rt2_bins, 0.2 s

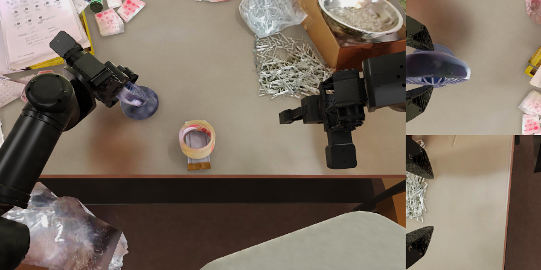R 510 -218 121, 34 0 -94, 0 100 0, 78. L 650 243 103, 45 -5 -89, 60 -72 35, 56. Camera 135 64 815, 45 -3 -89, -8 -100 0

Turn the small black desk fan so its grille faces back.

0 128 128 128 128 128 128 41 125 127 129 128 128 154 159
